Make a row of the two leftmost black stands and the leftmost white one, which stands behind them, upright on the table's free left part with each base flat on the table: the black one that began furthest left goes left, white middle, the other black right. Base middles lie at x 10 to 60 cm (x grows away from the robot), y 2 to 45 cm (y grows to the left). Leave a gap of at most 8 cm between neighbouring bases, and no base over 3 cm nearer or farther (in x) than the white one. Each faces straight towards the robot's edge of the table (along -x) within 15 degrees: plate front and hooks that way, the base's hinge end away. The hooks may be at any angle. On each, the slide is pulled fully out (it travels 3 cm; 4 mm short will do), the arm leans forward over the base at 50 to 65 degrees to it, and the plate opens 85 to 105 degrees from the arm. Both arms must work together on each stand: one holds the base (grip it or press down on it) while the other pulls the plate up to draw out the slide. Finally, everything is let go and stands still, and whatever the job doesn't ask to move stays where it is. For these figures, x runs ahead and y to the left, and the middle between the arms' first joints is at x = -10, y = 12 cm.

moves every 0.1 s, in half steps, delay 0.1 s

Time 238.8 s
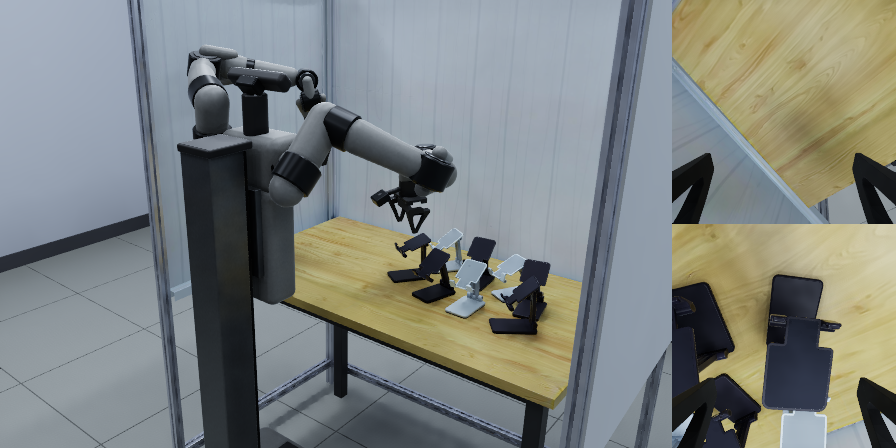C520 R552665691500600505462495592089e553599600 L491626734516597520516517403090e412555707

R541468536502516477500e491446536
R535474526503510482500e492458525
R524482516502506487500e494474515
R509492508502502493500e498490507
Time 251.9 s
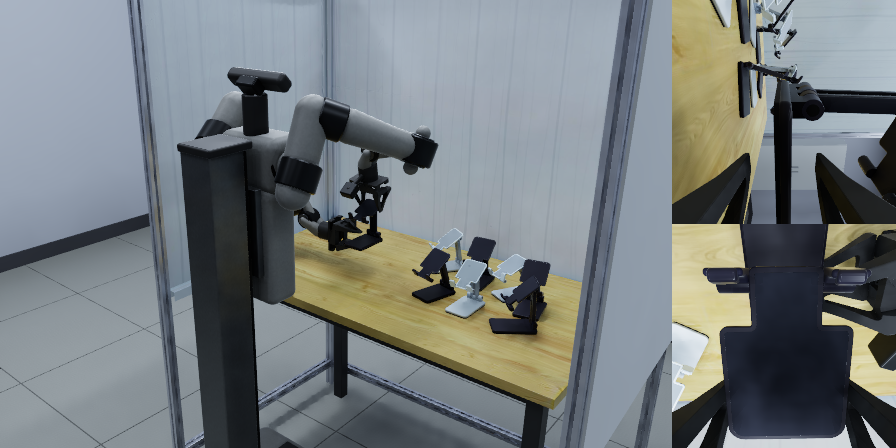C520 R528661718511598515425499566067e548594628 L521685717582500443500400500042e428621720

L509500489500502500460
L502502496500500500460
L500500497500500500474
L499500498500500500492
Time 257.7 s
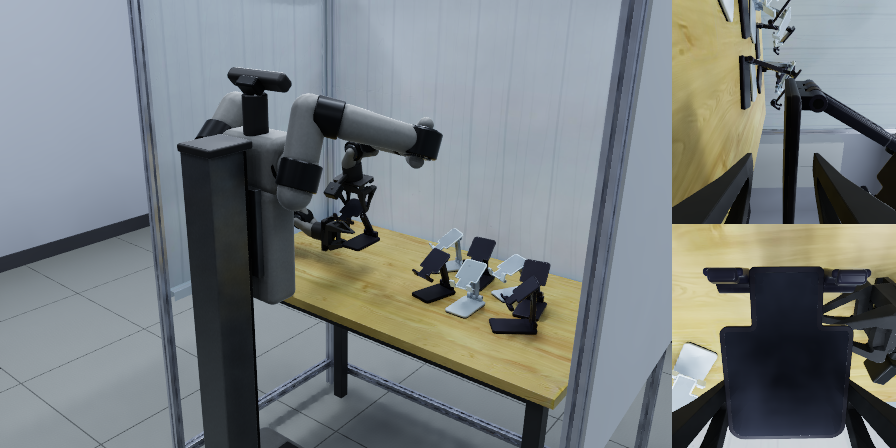C520 R517657706512598516424499565067e550587619 L515685719582498443499400501039e426621720

R475508477 L488496513
R478508477 L487498516
R479508478 L487498516
R476508478 L492496512
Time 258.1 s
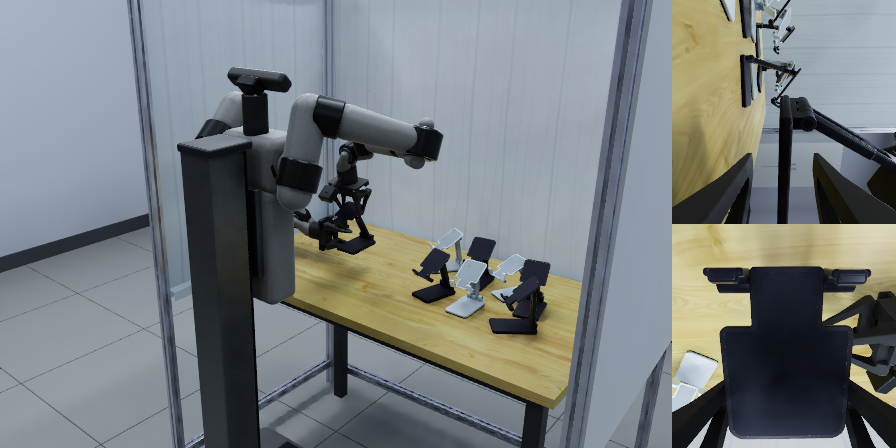C520 R513658703513598516424499565067e550587618 L513685721582498443499400501039e425620720

R475508479 L496496508
R473508478 L500496506
R475510479 L500496506
R475510479 L500496506
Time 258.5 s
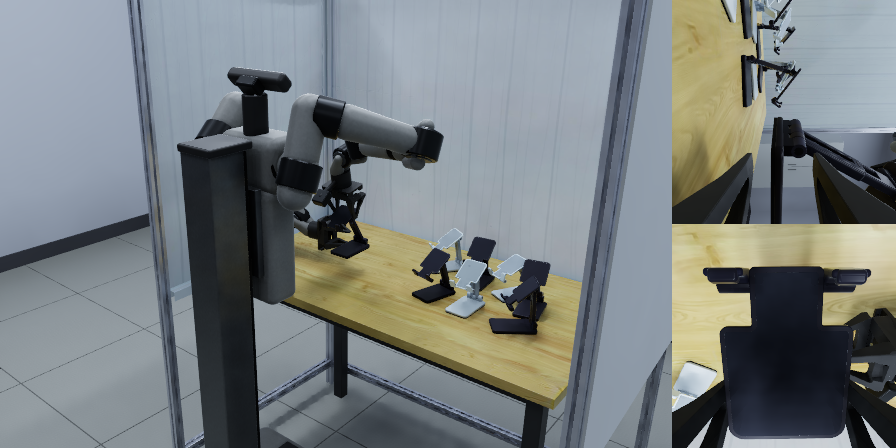C520 R508660699512598516424499565067e550588617 L512685721582498443499400501039e425620720

R475510479 L500496506
R473508478 L500496506
R473508484e495490507 L498498504
R473510489e493490514
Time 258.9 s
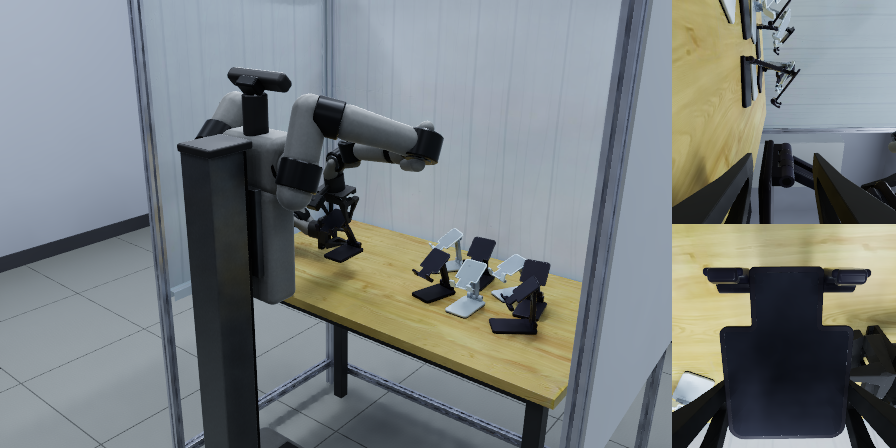C520 R503662696512598516424499565067e550589617 L513685722582499443499400501039e425620720

R471506496
R464502501
R466508497
R462510493
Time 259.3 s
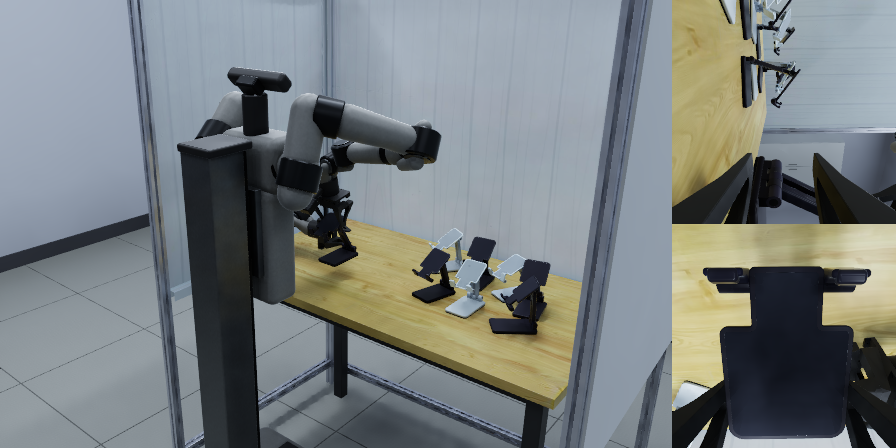C520 R499664695512598516425499566067e549588619 L512685722582499443499400501039e425620720

R464508494
R474504494e493490516
R474504501e491490523
R477504509
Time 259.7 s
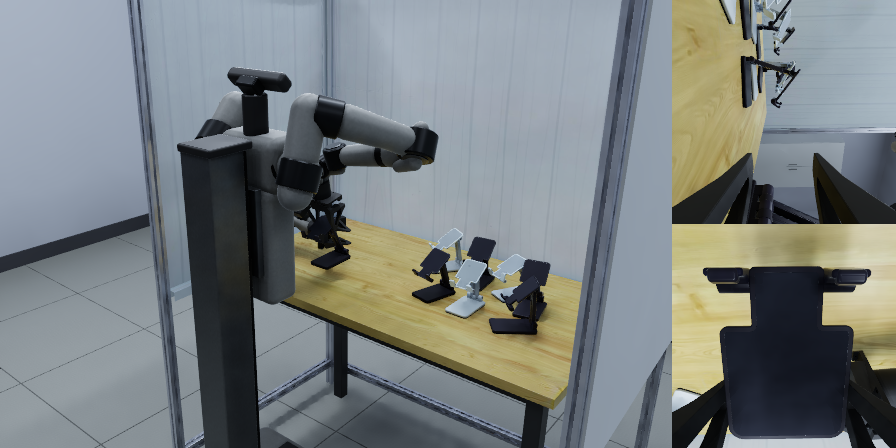C520 R494666695512598516424499565067e548590622 L512685722582499443499400501039e425620720

R472506516
R471508512
R469508510
R471510509
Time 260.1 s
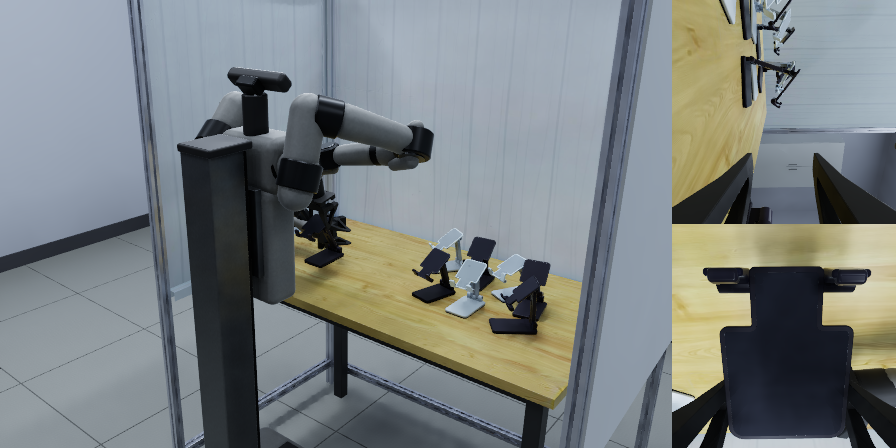C520 R489666698512598517424498565067e546590628 L512685722582499443499400501039e425620720

R471512509e486502533
R483508504e488496523
R481506506
R478504514
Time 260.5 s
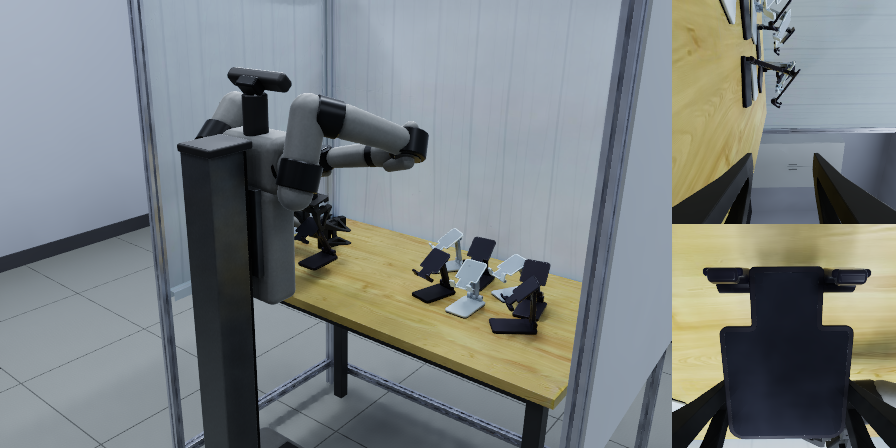C520 R484669700512598516424499565067e544592634 L512685722582499443499400500039e425620720

R472506516
R472506516
R475508514
R476506512
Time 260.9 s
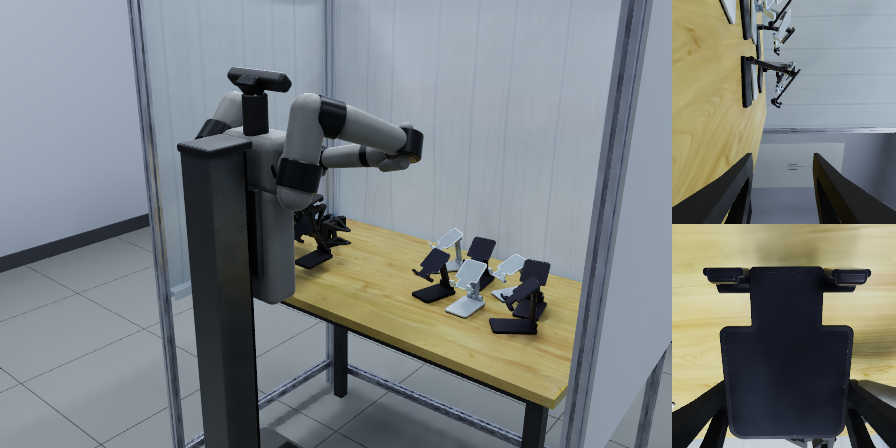C520 R480670704512598517423498564067e542593638 L512685722582499443499400500039e425620720

R478504511e484496524
R484504509e485490523
R487506506
R487510503
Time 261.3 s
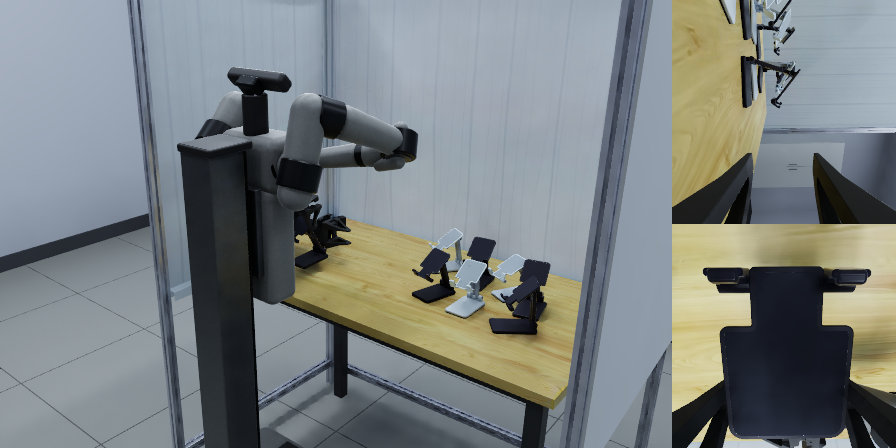C520 R477671706512598517424499565067e539594642 L512685722582499443499400500039e425620720

R488514502
R488514502
R488512502
R488510502
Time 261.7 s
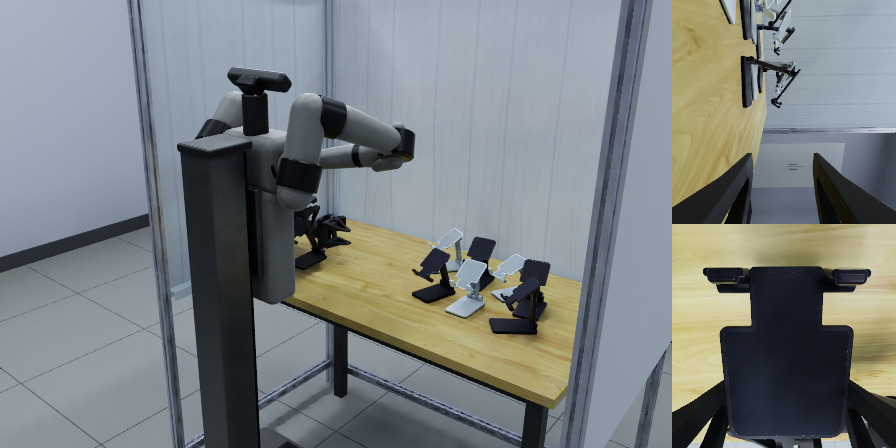C520 R476673708513598516424499565067e538595644 L512685722582499443499400500039e425620720

R488508502
R491510502
R491510502
R491510502
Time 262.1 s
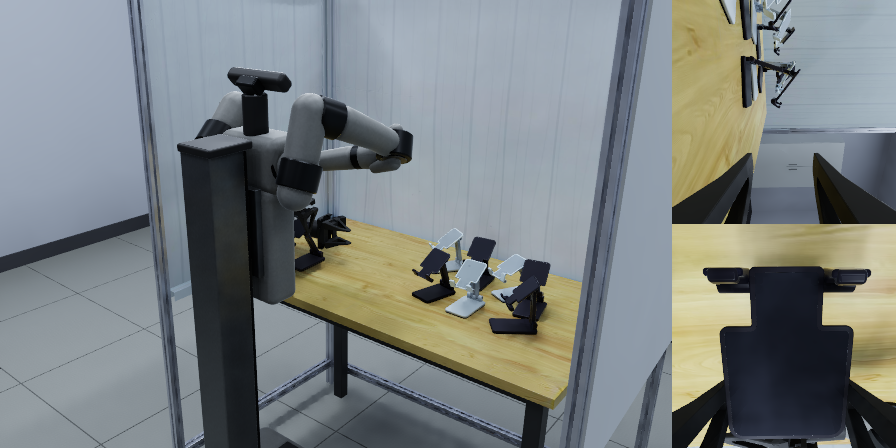C520 R475674708512598516424499565067e537596646 L512685722582499443499400500039e425620720

R493506501e492494509
R494508500e494494508
R496510495
R497510497
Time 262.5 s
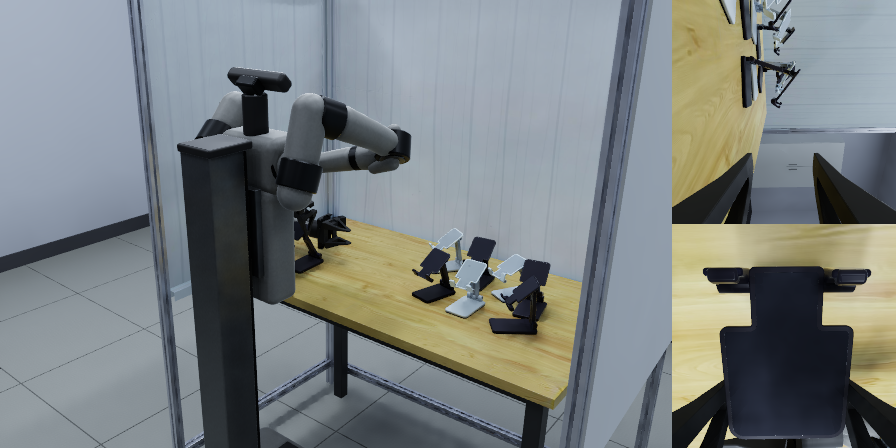C520 R474676709512598516424499565067e536596647 L512685722582499443499400500039e425620720

R496512495
R496512498
R496508498
R496504498
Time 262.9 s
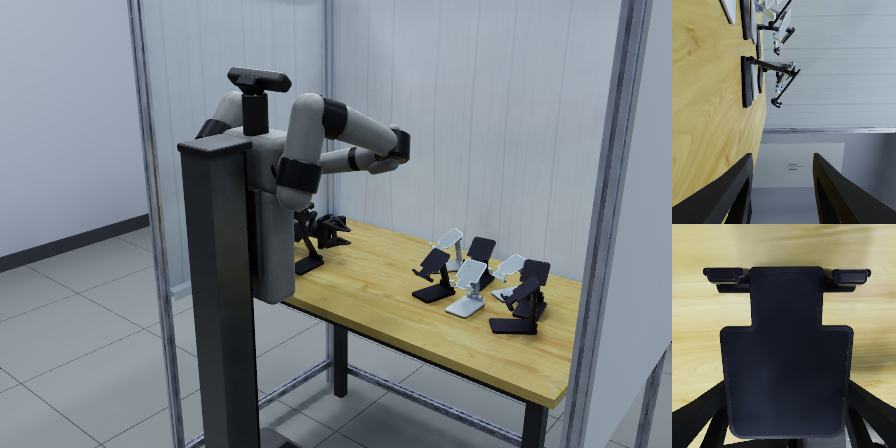C520 R474677709512598516424499565067e536597647 L512685722582499443499400500039e425620720

R496502498
R496502498
hold
hold
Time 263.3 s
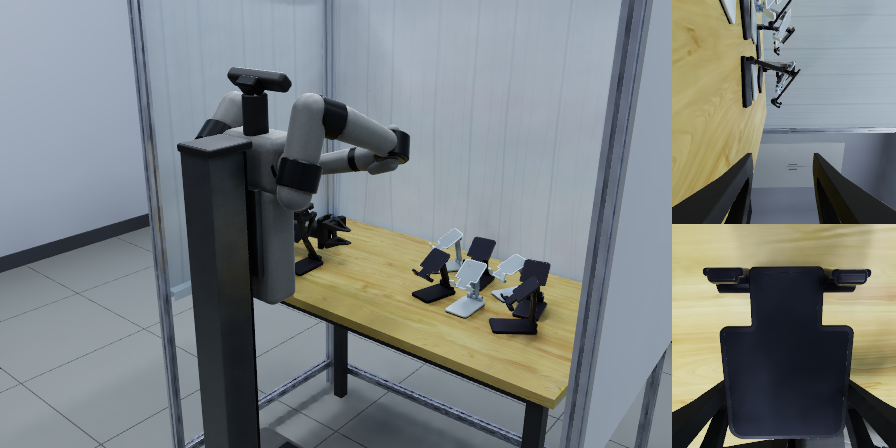C520 R474678709512598516424499564067e536597647 L512685722582499443499400500039e425620720

hold
hold
R500500500502500499518
R500500500502500499518
R499500498500500500515
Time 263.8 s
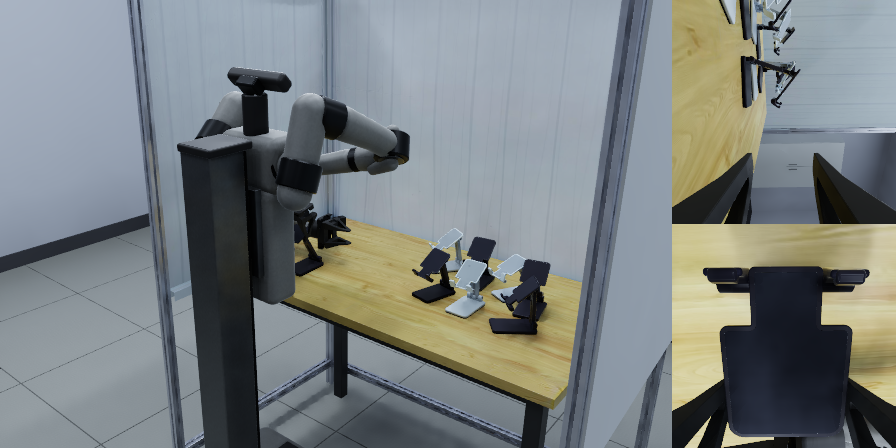C520 R474678709513598516424499565069e536597648 L512685722582499443499400500039e425620720

hold
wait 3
R500488497
R500476497
R499470496
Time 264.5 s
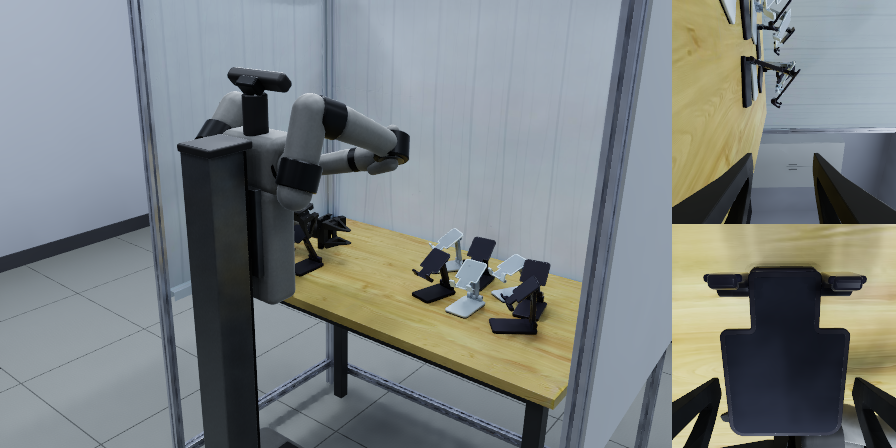C520 R474678709513598517424499565083e536597648 L512685722582499443499400500039e425620720

R504472499
R506476498
R505472496
R503466497
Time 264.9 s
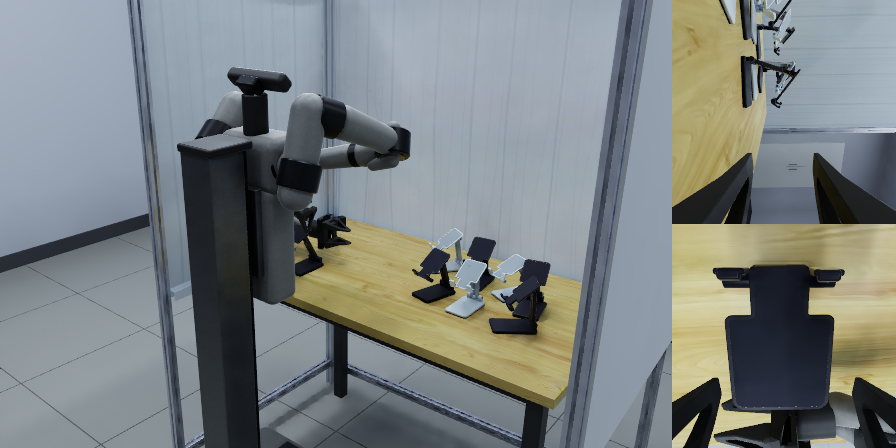C520 R472672709512598517423498564083e536594647 L512685722582499443499400500039e425620720

R503468495
R505468496
R503468495e499468496
R505470496e499464496
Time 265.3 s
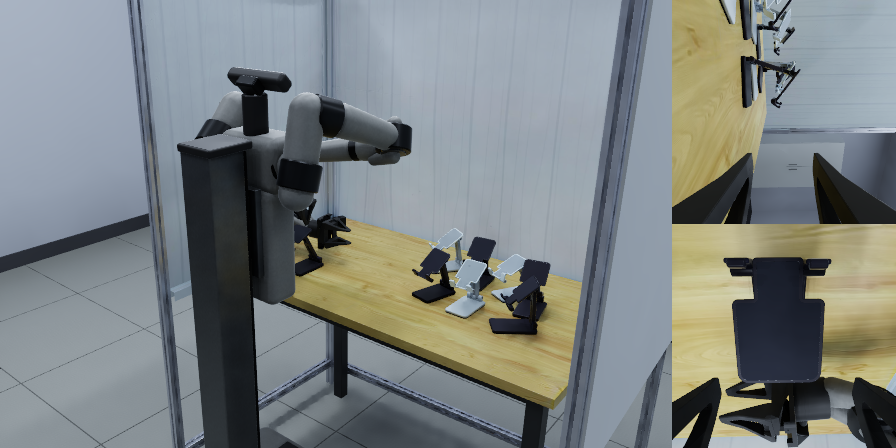C520 R472666708512598517424498564083e537591646 L512685722582499443499400500039e425620720

R503468497
R503466500
R502466499
R505482496
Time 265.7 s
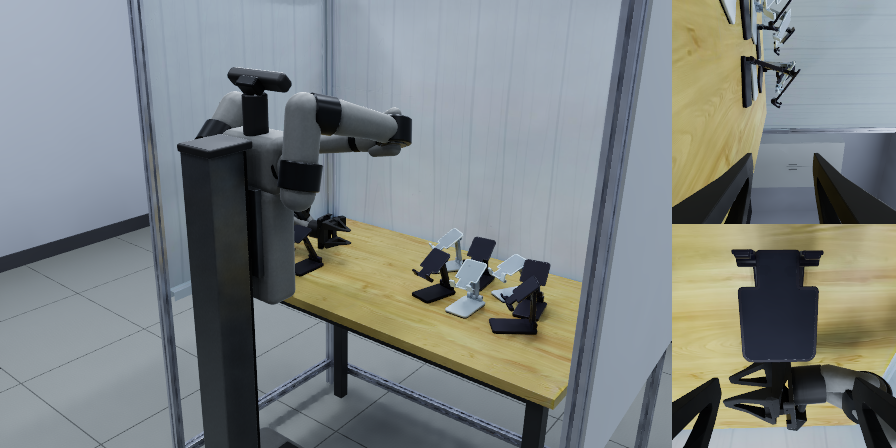C520 R472660708512598517424498564083e536586646 L512685722582499443499400500039e425620720

R505494496e499486498
R505498496e499488498
R504498499
hold
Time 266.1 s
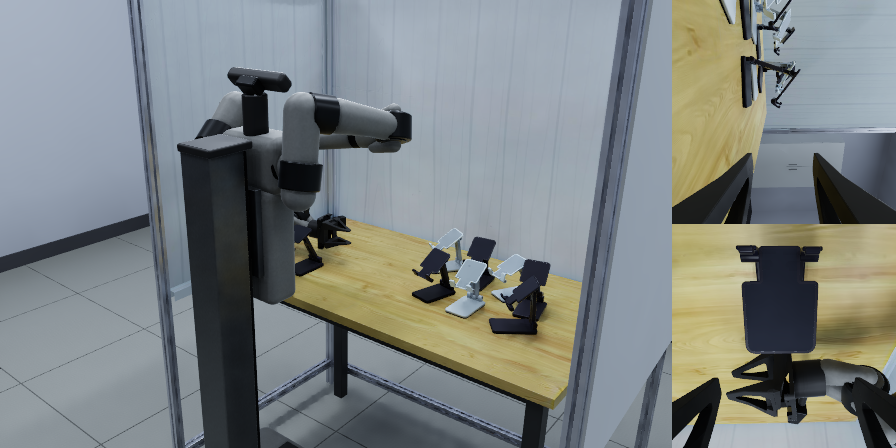C520 R472658708512598517424498564083e536584645 L512685722582499443499400500039e425620720

hold
hold
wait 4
R519498516503504500500e505502496
R571494556507512499500e517508483
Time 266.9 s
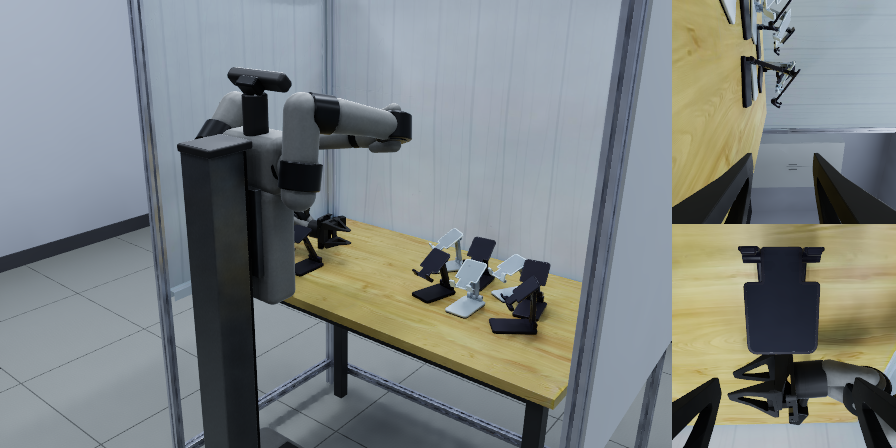C520 R472658708512598516424499565083e537584645 L512685722582499443499400500039e425620720

R649492602516526497500e531518466
R738494621519542494500e543528448
R805510585514548491500e547534434
R703514535505532493500e529522457
